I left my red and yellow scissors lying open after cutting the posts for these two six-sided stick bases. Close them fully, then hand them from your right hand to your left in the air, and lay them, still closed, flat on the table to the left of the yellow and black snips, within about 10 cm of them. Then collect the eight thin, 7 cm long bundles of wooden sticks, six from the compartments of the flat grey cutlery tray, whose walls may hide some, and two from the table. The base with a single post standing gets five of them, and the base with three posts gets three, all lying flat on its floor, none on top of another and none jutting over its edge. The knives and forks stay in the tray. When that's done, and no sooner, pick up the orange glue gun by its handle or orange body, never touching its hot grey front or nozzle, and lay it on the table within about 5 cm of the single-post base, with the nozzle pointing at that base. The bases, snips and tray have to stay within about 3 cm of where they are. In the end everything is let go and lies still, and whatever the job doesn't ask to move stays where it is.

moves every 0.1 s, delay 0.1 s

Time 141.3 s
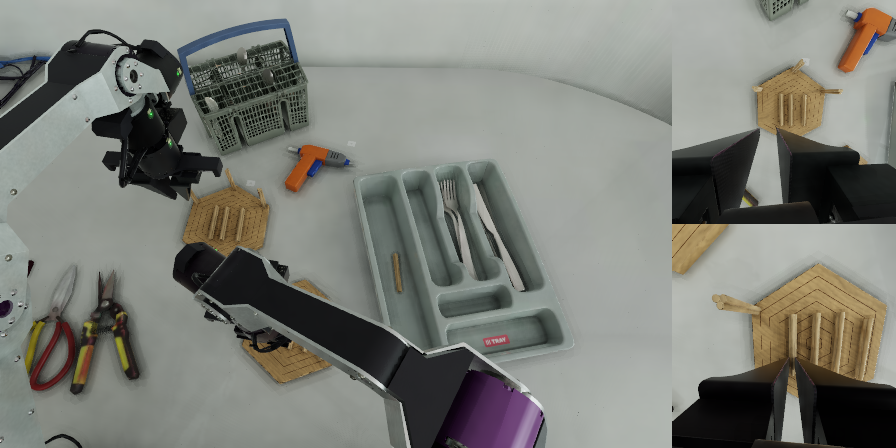C562 R477658283500600500598500482009 L438633335500600500600500493017

R501503501500500500507
R501502501
R500502502
R500502502
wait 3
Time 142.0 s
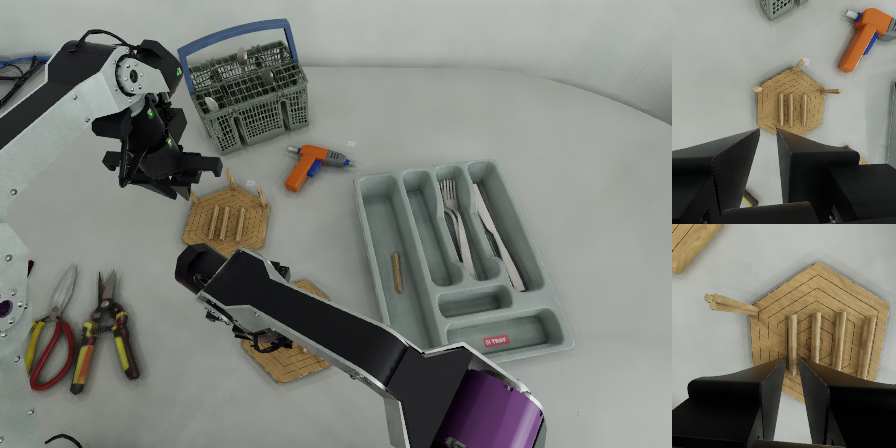C562 R477658283500600500598500482017 L438633335500600500600500493017

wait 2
R499491501
R498480502
R501463502
R504450502
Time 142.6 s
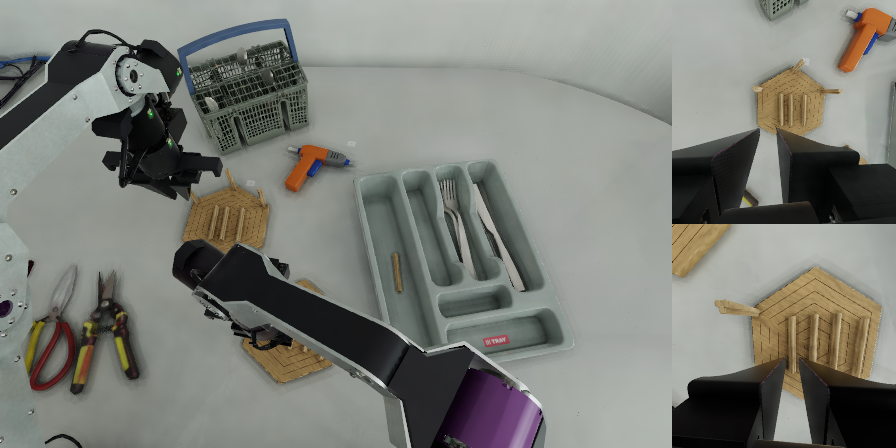C562 R478653283502600499598498482017 L438633335500600500600500493017

R520457512501498502500
R535472521501496502500
R555489529500496500500
R564499531499495499500
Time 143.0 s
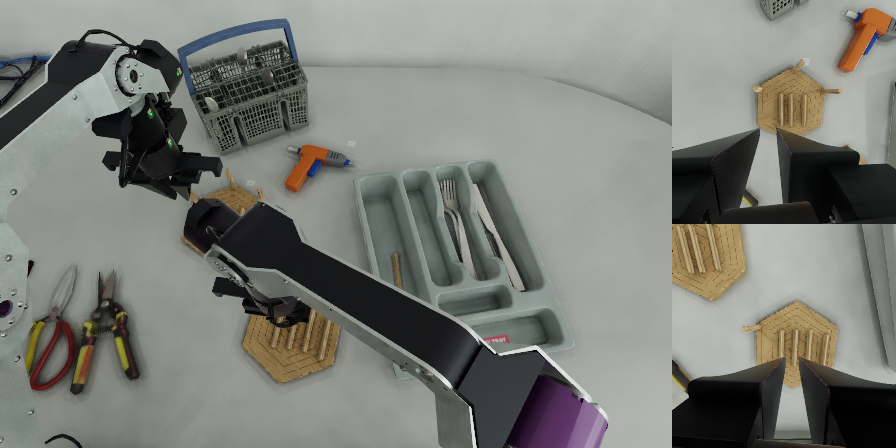C562 R489641291500600500599500489017 L438633335500600500600500493017

R567502533499495500500
R566501533500495500500
R563501532500496500500
R559501531500496500500
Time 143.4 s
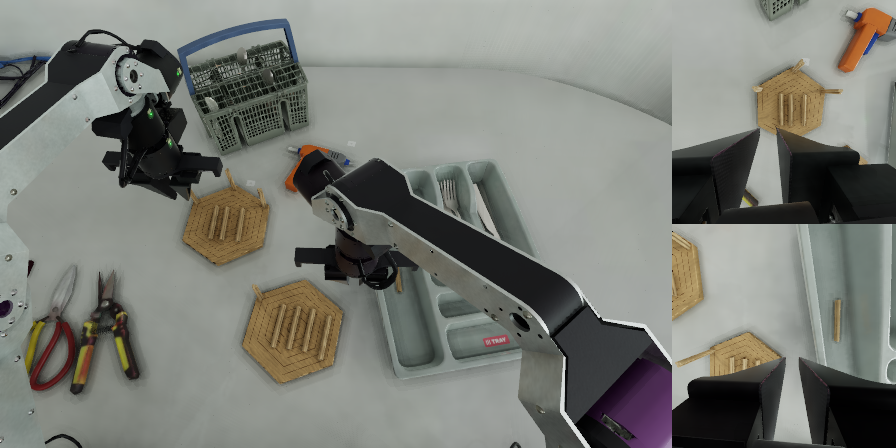C562 R515642304500600500600500499017 L438633335500600500600500493017

R544501523500497501500
R531500515
R513499506
R503499501
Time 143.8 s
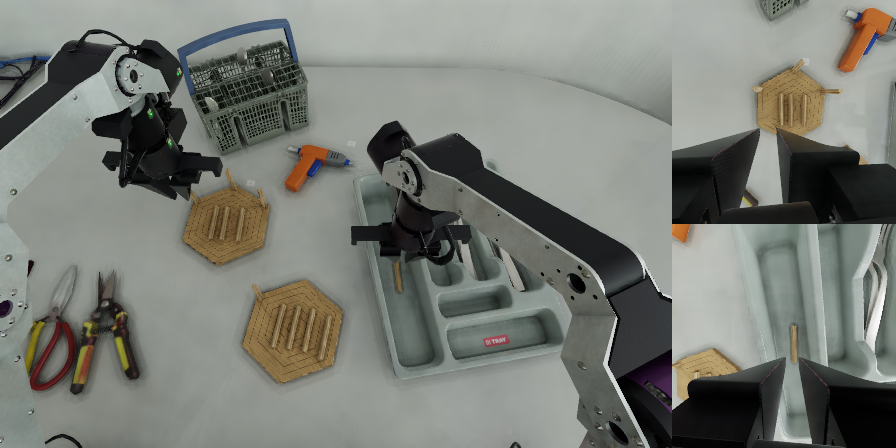C562 R529643311500600500600500501017 L438633335500600500600500493017

hold
R498499499
R498499499
R498499499
R498499499
hold
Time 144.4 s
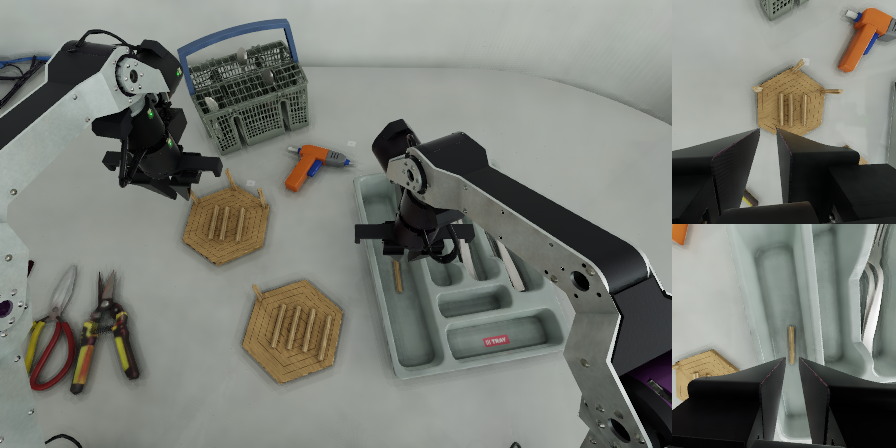C562 R529643311500600500600500501017 L438633335500600500600500493017

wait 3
R500508500500499500500
R500515500
R500529500499499499500
R501540499
R502538497
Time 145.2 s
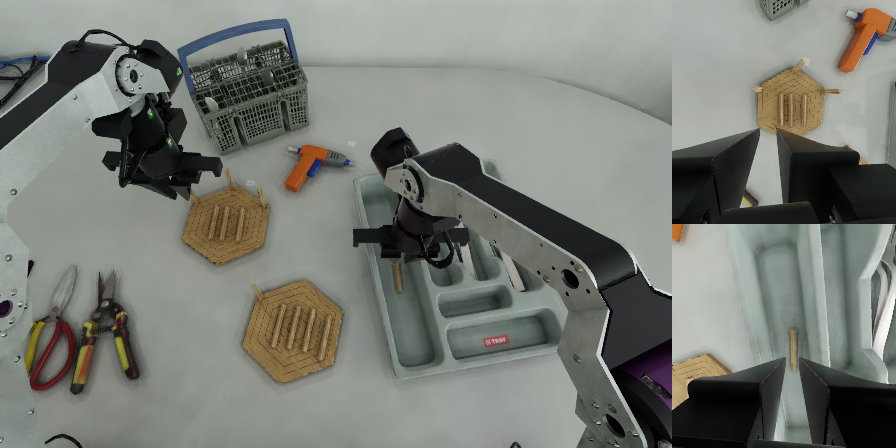C562 R528651312499600502600501503017 L438633335500600500600500493017

R502529496
R501518499
R501513500
R501508499
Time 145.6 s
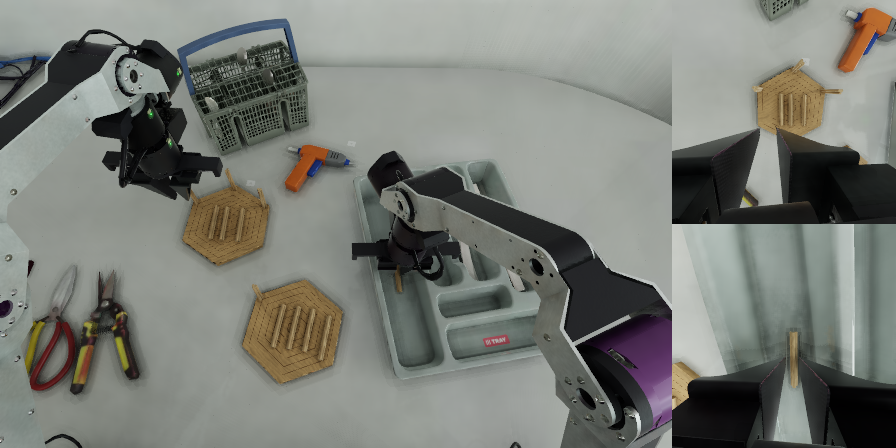C562 R529659311499600500600501503017 L438633335500600500600500493017

R501505499
R501505499500500499483
R501505499499500499483
R500505498499500500494
